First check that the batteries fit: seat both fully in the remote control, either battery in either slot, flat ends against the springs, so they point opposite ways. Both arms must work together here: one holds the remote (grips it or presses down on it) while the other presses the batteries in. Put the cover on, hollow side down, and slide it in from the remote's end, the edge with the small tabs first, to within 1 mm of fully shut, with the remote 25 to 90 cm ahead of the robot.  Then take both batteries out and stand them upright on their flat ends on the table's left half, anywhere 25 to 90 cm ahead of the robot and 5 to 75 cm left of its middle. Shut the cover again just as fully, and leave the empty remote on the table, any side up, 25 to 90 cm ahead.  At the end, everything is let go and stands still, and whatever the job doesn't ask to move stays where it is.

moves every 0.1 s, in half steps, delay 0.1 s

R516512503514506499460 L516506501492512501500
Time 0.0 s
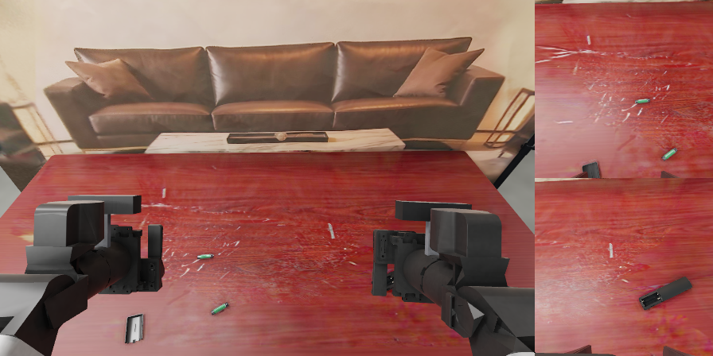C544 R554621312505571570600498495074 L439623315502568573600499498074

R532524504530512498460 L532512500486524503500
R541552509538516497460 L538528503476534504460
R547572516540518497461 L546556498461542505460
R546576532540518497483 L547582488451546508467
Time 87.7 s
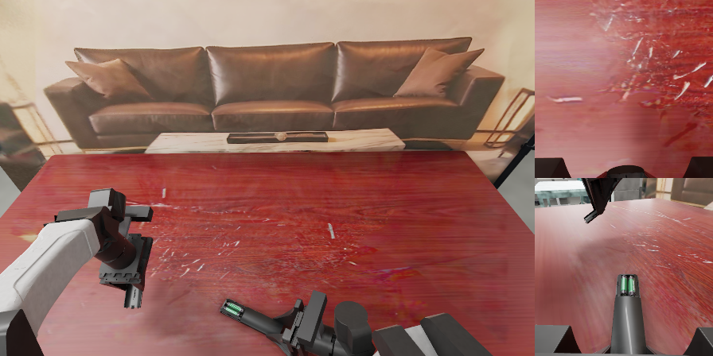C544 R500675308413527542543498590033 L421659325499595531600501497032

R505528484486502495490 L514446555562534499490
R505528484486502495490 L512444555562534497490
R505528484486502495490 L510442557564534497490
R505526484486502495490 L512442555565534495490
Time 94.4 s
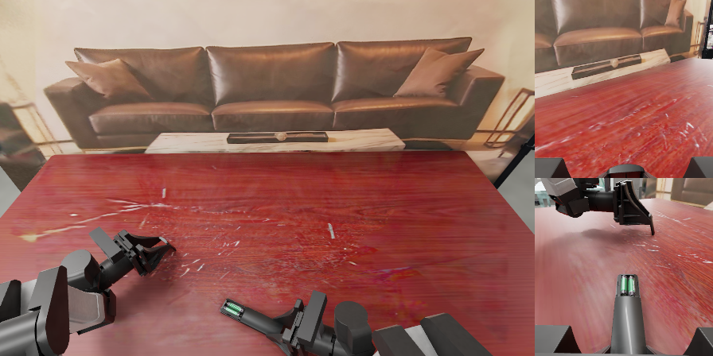C544 R500675308413527542543498590033 L428667363564497576576505436032

R505528484486502495490 L508478495492502495523
R505526484486502495490 L508478497492502495518
R505528484486502495490 L504466504
R505528484486502495490 L501468508506500502500
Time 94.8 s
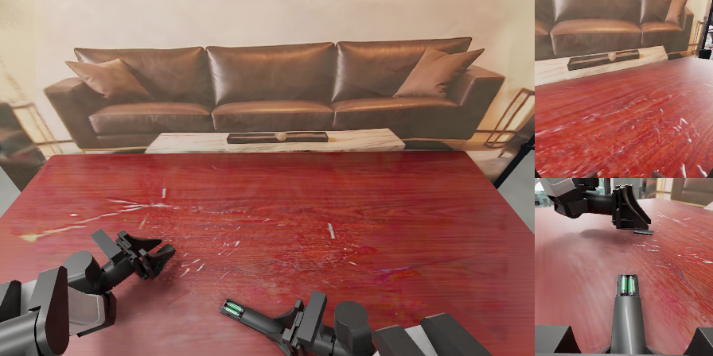C544 R500675308413527542543498590033 L429670361565500576576498435054

R505526484486502495490 L501478510510500505500
R505526484486502495490 L499458510510500507500
R505528484486502495490 L497434512509500511500
R505528484486502495490 L500424520505500518500
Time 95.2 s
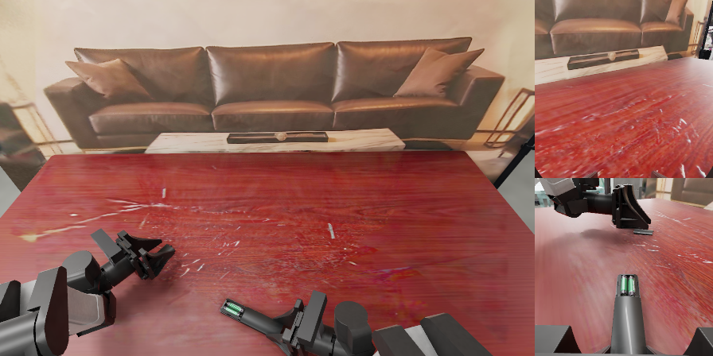C544 R500675308413527542543498590033 L429670361565501576576497435054

R505526484486502495490 L502416530502500526500
R505526484486502495490 L502430526496500530500
R505528484486502495490 L496452524490498531500
R505528484486502495490 L489474515481494533500
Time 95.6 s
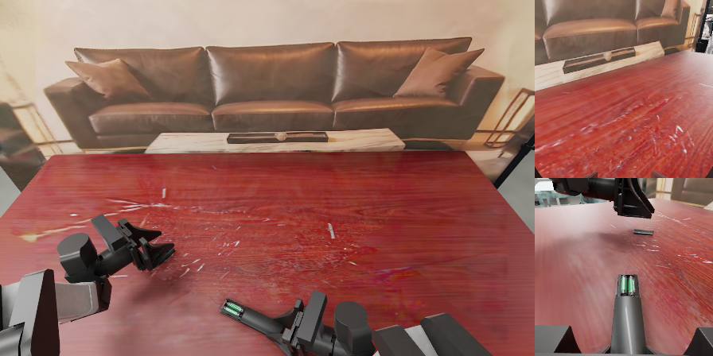C544 R500675308413527542543498590033 L431662362567508574574501433054

R505526484486502495490 L483484511475492534500
R505526484486502495490 L483484507471492538500
R505528484486502495490 L484478505471492542500
R505528484486502495490 L484488499467494544500
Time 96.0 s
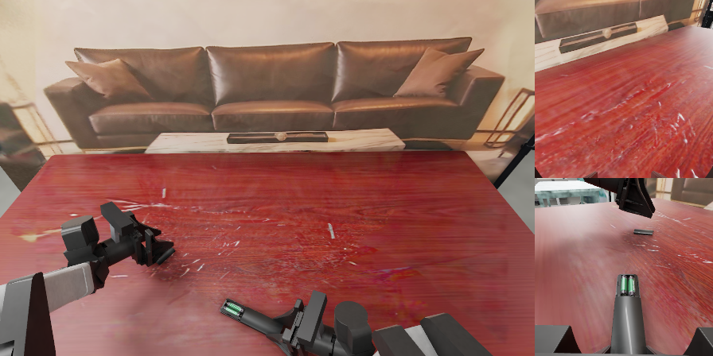C544 R500675308413527542543498590033 L430662362564527572574500433054

R505526484486502495490 L483504493462494545500
R505526484486502495490 L479506488458494547500
R505526484486502495490 L477506484456494549500
R505528484486502495490 L475504484454494549500
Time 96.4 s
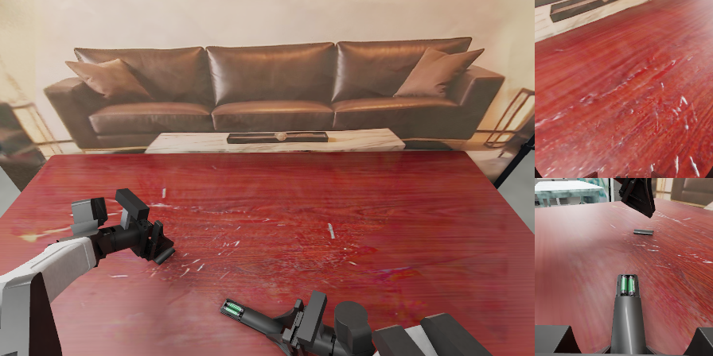C544 R500675308413527542543498590033 L430662362557550565575500434054

R505528484486502495490 L473514480452496548500
R505528484486502495490 L474530474448496548500
R505526484486502495490 L473540466446496548500
R505528484486502495490 L473538464444496548500
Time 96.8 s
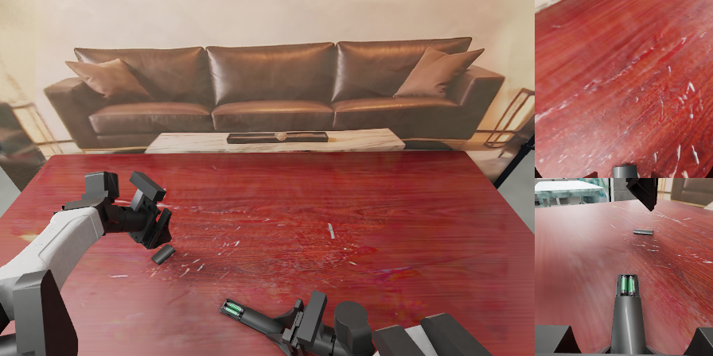C544 R500675308413527542543498590033 L429659362545570555575503434054

R505528484486502495490 L473528464448496548500
R505528484486502495490 L472532470461498539500
R505526484486502495490 L474538470472498530500
R505526484486502495490 L474544476480500521500
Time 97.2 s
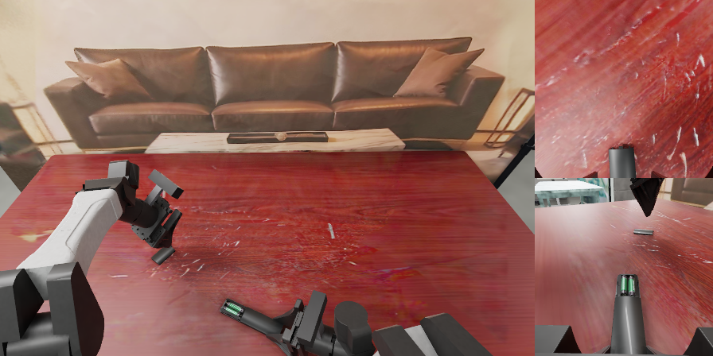C544 R500675308413527542543498590033 L428663360532587539576501435054

R505528484486502495490 L475538488489500517500
R505528484486502495490 L476530498495502514500
R505526484486502495490 L476526500497500512500
R505528484486502495490 L474528502497500512500
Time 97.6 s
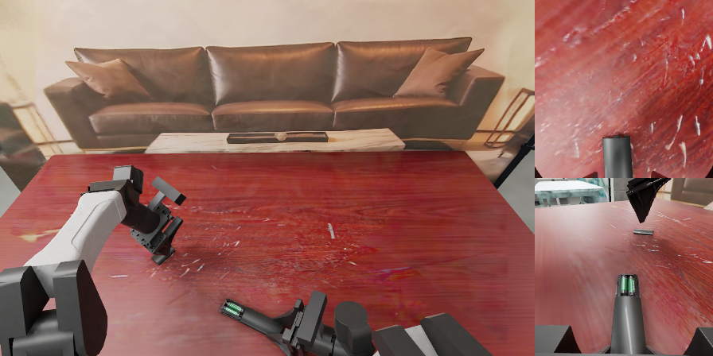C544 R500675308413527542543498590033 L426666357528590533577500436054

R505528484486502495490 L472532504497500510500
R505528484486502495490 L473530506497500510500
R505528484486502495490 L479524506499502508500
R505526484486502495490 L481518509502502506500
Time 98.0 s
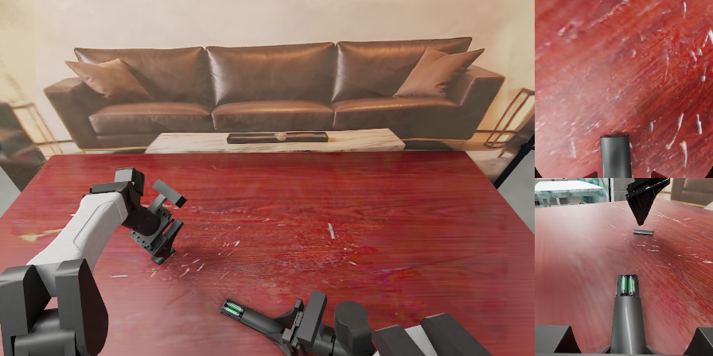C544 R500675308413527542543498590033 L426669356528591532577499436054

R505526484486502495490 L481514509502502506500
R505528484486502495490 L481512509502502506500
R505528484486502495490 L481512509502502506500
R505526484486502495490 L481512509502502506500
R505526484486502495490 L481512509502502506500
R505528484486502495490 L481512509502502506500
R505528484486502495490 L483510509502502506500
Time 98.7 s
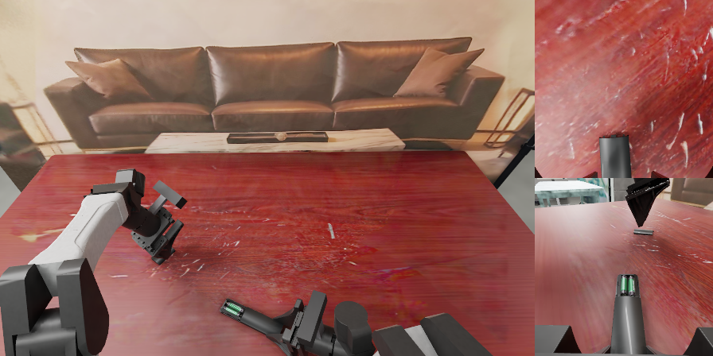C544 R500675308413527542543498590033 L426670356528591531576498435054

R505526484486502495490 L483504511504500506500
R505526484486502495490 L487496511506500506500
R505526484486502495490 L491492513506500504500
R505528484486502495490 L491492513506498504500
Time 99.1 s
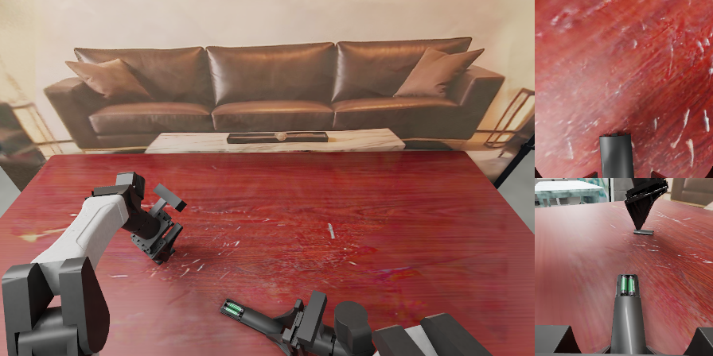C544 R500675308413527542543498590033 L425672355528591529576498435054

R505528484486502495490 L491490513506498504500
R505526484486502495490 L493490513506498504500
R505528484486502495490 L493490513506498504500
R505528484486502495490 L493490513506498504500
R505528484486502495490 L493490513506498502500
R505528484486502495490 L493490513506498502500
R505526484486502495490 L493490513506500502500
R505528484486502495490 L502490528510492505500
R505528484486502495490 L511488543511484507500
R505526484486502495490 L511504533508484505500
R505526484486502495490 L511520519502488502500
R505528484486502495490 L515518509500492502500
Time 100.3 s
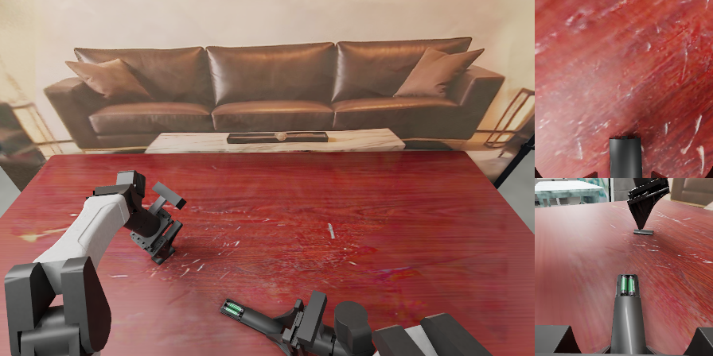C544 R500675308413527542543498590033 L424672358524592533579501439054

R505528484486502495490 L510520505500496500500
R505528484486502495490 L504520504500496498500
R505528484486502495490 L506522504
R505526484486502495490 L506524502
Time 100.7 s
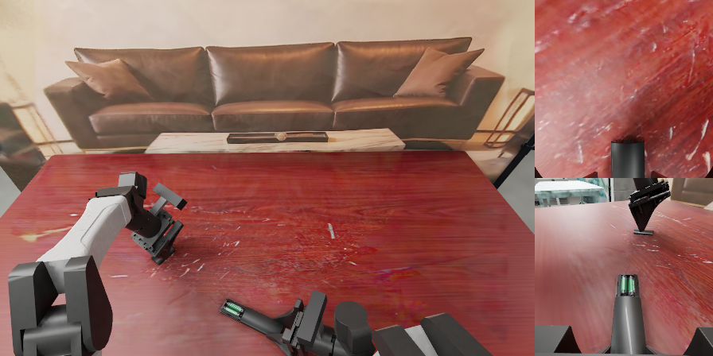C544 R500675308413527542543498590033 L424674358523592533580501440054

R505526484486502495490 L508530497496498498500
R505528484486502495490 L511530493
R505526484486502495490 L511526491494498498500
R505528484486502495490 L511520493
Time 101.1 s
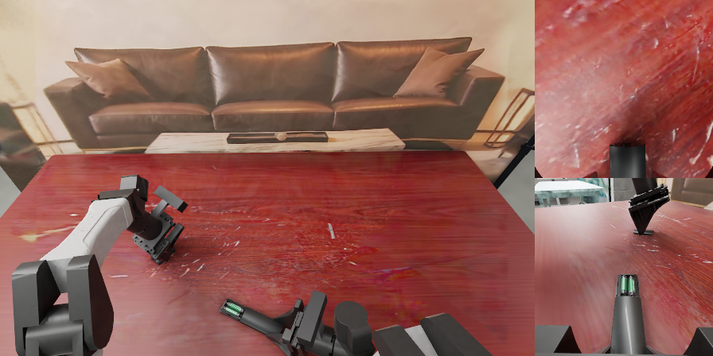C544 R500675308413527542543498590033 L424676358523592532580501440054

R505528484486502495490 L508518495
R505526484486502495490 L508508499500498498500
R505526484486502495490 L510498505502498498500
R505528484486502495490 L510498505502498498495
R505528484486502495490 L510498503502498498495
R505526484486502495490 L508498505502498498489
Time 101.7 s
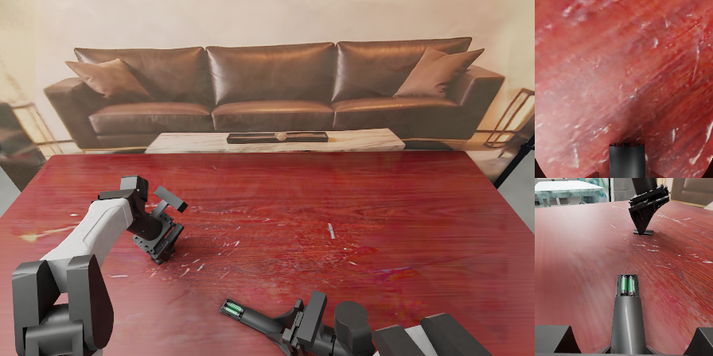C544 R500675308413527542543498590033 L424676358523592532580501440048

R505526484486502495490 L508498505502498498489
R505528484486502495490 L508498505502498498489
R505528484486502495490 L510498505502498498489
R505528484486502495490 L510498505502498498495
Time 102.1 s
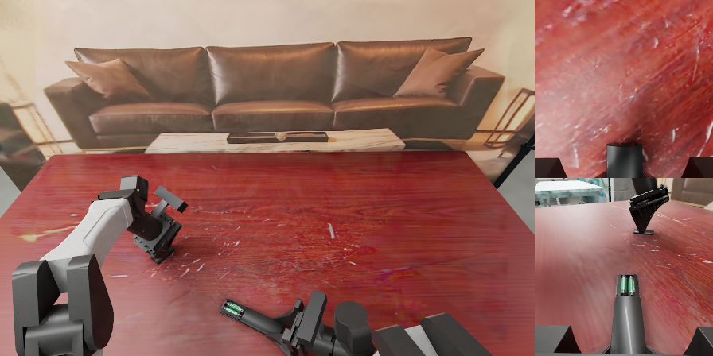C544 R500675308413527542543498590033 L424676358523592532580501440034

R505528484486502495490 L508498505502498498490
R505526484486502495490 L506498504502498498495
R505526484486502495490 L506498502502498498495
R505528484486502495490 L506498502502498498495
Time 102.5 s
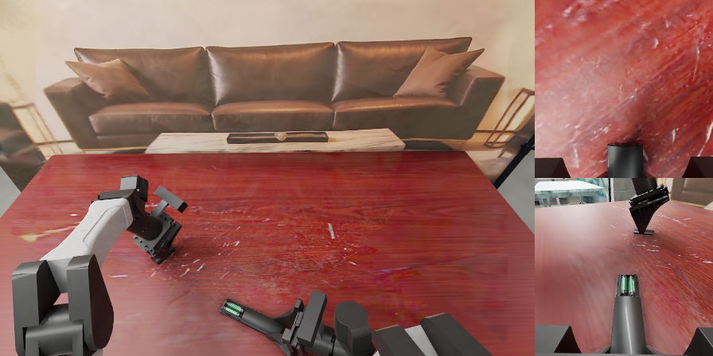C544 R500675308413527542543498590033 L424676358523592532580501440032

R505528484486502495490 L508498503502498498505
R505526484486502495490 L508498503
R505528484486502495490 L508498503
R505528484486502495490 L506498502
R505528484486502495490 L506500502
R505528484486502495490 L506498502
R505526484486502495490 L508498503
R505526484486502495490 L508498503
R505528484486502495490 L500462502504498502500
R505528484486502495490 L492422503508498505500
R505526484486502495490 L519422487504510502500
R505526484486502495490 L546426472502524500500
R505528484486502495490 L547436470502524500500
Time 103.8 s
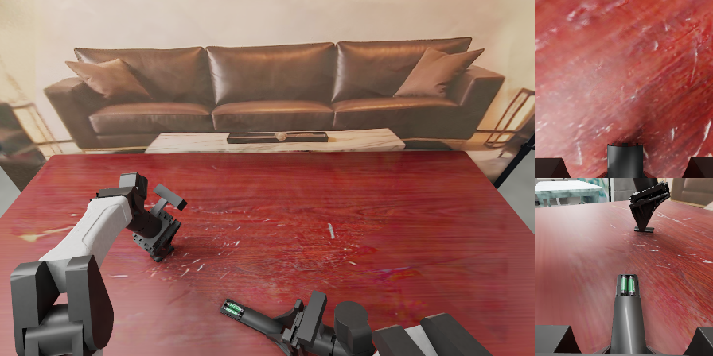C544 R500675308413527542543498590033 L424674358523592532580501439032

R505528484486502495490 L557438462502536500500
R505528484486502495490 L563438461504544500500
R505526484486502495490 L568442453504554498500
R505526484486502495490 L572442449504558498500
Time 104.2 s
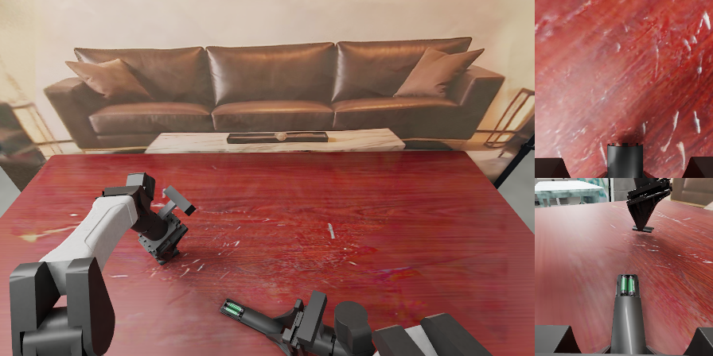C544 R500675308413527542543498590033 L429672354526593527570501428032

R505526484486502495490 L576444450506560498500
R505528484486502495490 L578446448508562499500
R505528484486502495490 L578450448508562497500
R505528484486502495490 L578450448508562497500
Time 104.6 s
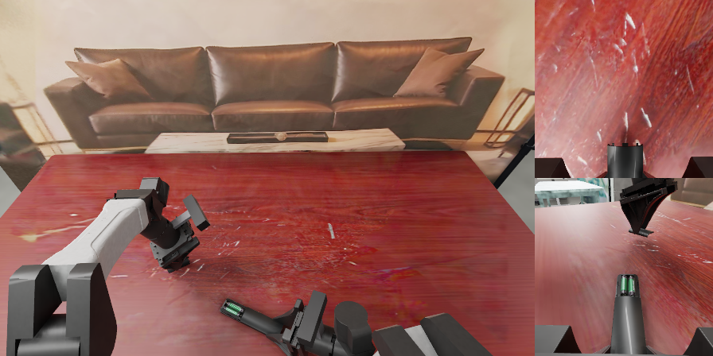C544 R500675308413527542543498590033 L439670348531593518548501412032

R505526484486502495490 L576452450508562497500
R505526484486502495490 L576454448506560496500
R505528484486502495490 L576456446506560494500
R505528484486502495490 L577458444506560494500
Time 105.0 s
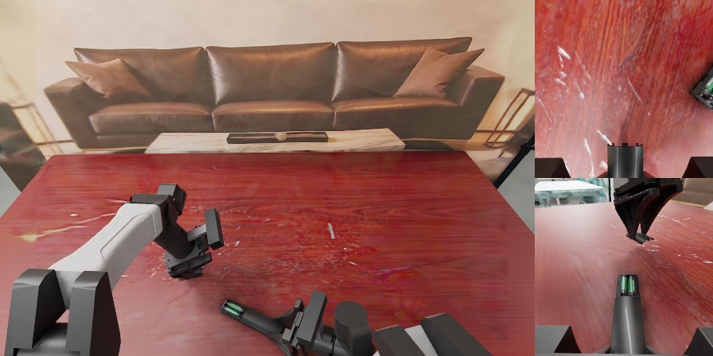C544 R500675308413527542543498590033 L450669342535593509521502402032

R505526484486502495490 L575460442506560494500
R505528484486502495490 L575460442506560494500
R505528484486502495490 L575460444506560494500
R505526484486502495490 L573462443506560494500
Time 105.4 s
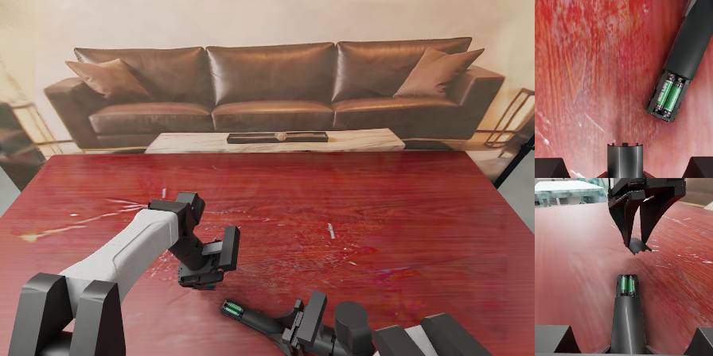C544 R500675308413527542543498590033 L460668335536593499493502400032

R505526484486502495490 L571464443506560494500
R505526484486502495490 L567466443506560494500
R505528484486502495490 L564470455509544493500
R505528484486502495490 L561472467511528493500
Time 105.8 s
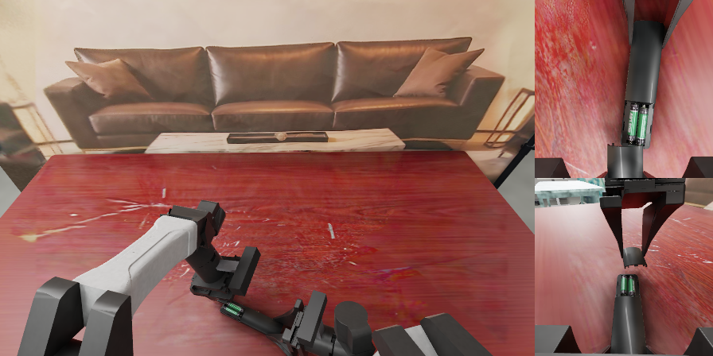C544 R500675308413527542543498590033 L471669329535593490466502406032

R505526484486502495490 L544470479511516493500
R505526484486502495490 L531478492509508493500
R505528484486502495490 L520484502509506493500
R505528484486502495490 L516490503509504493500
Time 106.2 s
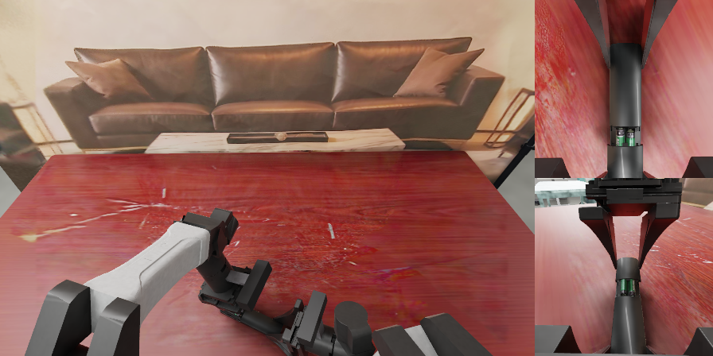C544 R500675308413527542543498590033 L475670325534593486459502409032

R505528484486502495490 L514496501507504492500
R505528484486502495490 L514500499504504494500
R505528484486502495490 L514500501504504494500
R505526484486502495490 L510498503504502494500
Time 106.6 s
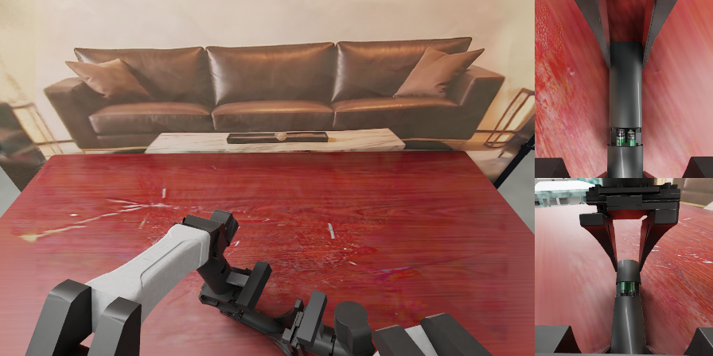C544 R500675308413527542543498590033 L475671325534593487458502409032

R505526484486502495490 L504498504502502494500
R505526484486502495490 L502496502502502494500
R505528484486502495490 L506496500502502494500
R505528484486502495490 L506496500502502494500
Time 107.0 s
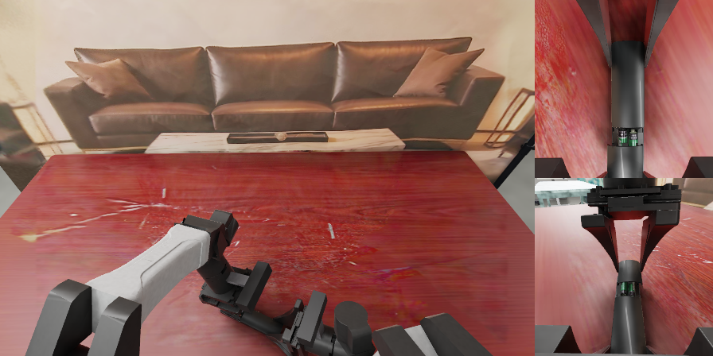C544 R500675308413527542543498590033 L476671325534593487458503409032

R505528484486502495490 L506496500502502494500
R505526484486502495490 L506496500502502494500
R505526484486502495490 L506496498
R505528484486502495490 L506496498
R505528484486502495490 L504494500
R505526484486502495490 L504492500
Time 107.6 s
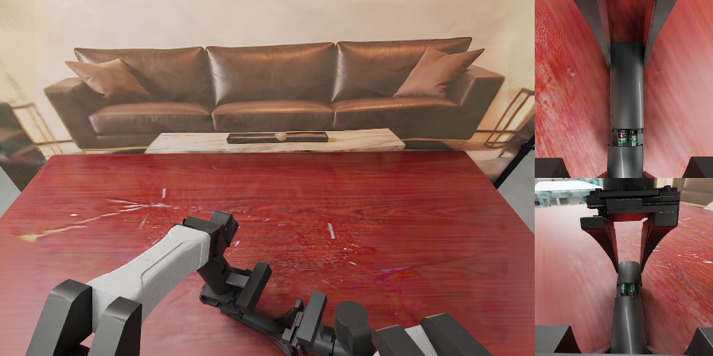C544 R500675308413527542543498590033 L476672325534593487458503410032

R505526484486502495490 L504492502
R505526484486502495490 L504492502
R505528484486502495490 L504492500
R505526484486502495490 L504492500
R505528484486502495490 L504492502
R505528484488502495490 L504496500500500496500
R505528484488502495490 L504498500498500496500
R505526484488502495490 L502508496496500498500
R505526484486502495490 L502518494494500498500
R505528484488502495490 L502518494492500499500
R505528484488502495490 L502516494494500500500
R505528484488502495490 L502508496
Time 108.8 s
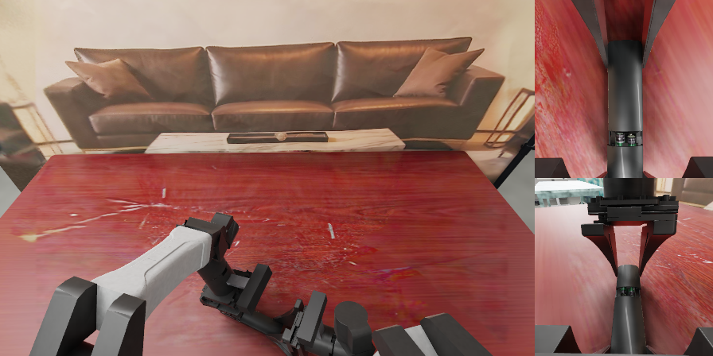C544 R500675308413527542543498590033 L476674324534593484457500410032

R505528484486502495490 L502502498
R505528484488502495490 L515506491496500496500
R505526484488502495490 L525512482496502496500
R503522486490500495490 L551510466491504489500
R499518488492500495490 L572508451487506483500
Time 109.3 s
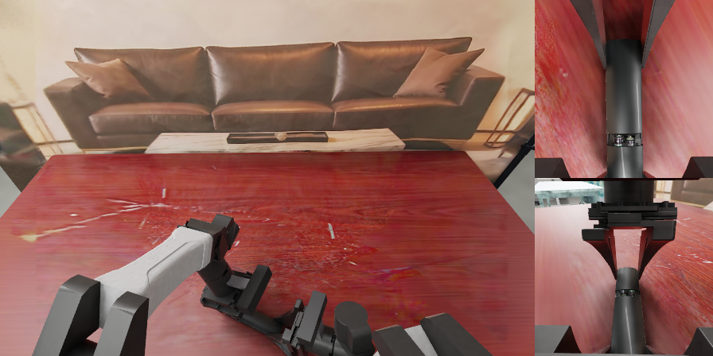C544 R500675308413527542543498590033 L476675324534593484457500410032

R499516490492500497490 L578508448485506481500
R497514492494498498490 L593502437480508472500
R495510492 L614496423473510462500
R492508493498498498490 L623494415471512458500
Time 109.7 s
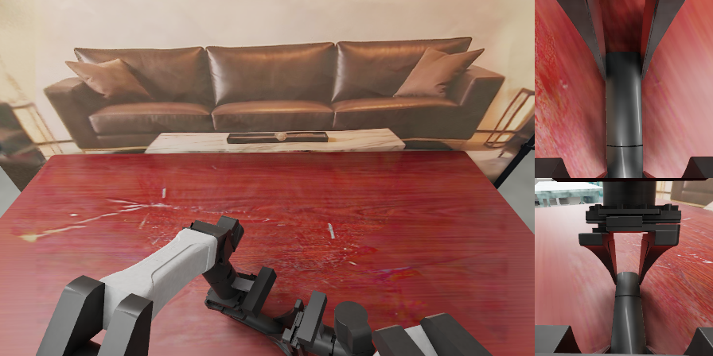C544 R500675308413527542543498590033 L479675323535592484457500410033

R492508493 L621494415471512458500
R492508493 L621494417471512458500
R492508493 L621494417471512458500
R492508493 L619494417471512458500
R492508493 L621494417471512458500
R492508493 L621494417471512458500
R492508493 L621494417471512458500
R492508493 L621494417471512458500
R492508493 L619494417471512458500
R492508493 L621494417471512458500
R492508493 L621494417471512458500
R492508493 L621494417471512458500
R492508493 L619494417471512458500
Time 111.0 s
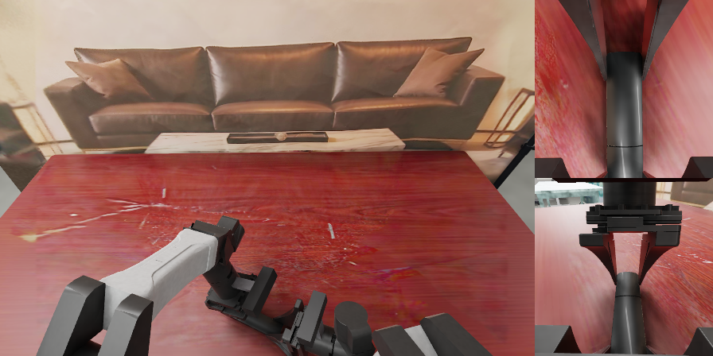C544 R500675308413527542543498590033 L479675323535592484458500409033

R500500500500500500490 L500500500500500500500
hold
L506500496
L506500496
L504500496
L502500498
L500500500500500500500
hold
hold
L504500498
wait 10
R505516492492502497490 L473504514505498510490
R511532483484504495490 L444506526510494521490
R514542477479506492490 L427508534514492527490
R518550473477508490490 L408508543517490535490
R524556470473508490490 L386508553521488544490
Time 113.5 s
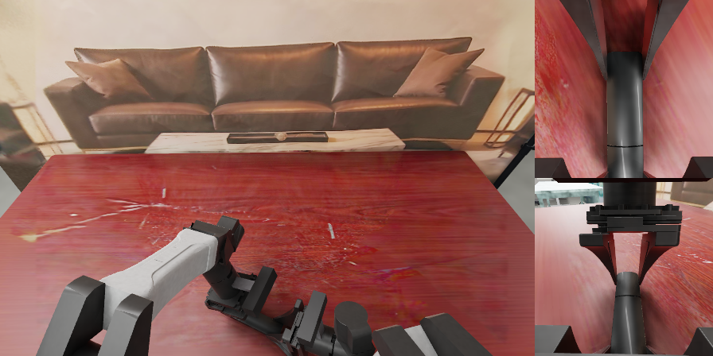C544 R500675308413527542543498590033 L478675323535592484458500409032

R522554472475508490490 L377506557522488548490
R522550476477508490490 L369506560524486550490
R520550475477508490490 L365504562526486552490
R520550475475508490490 L373502558524488548490
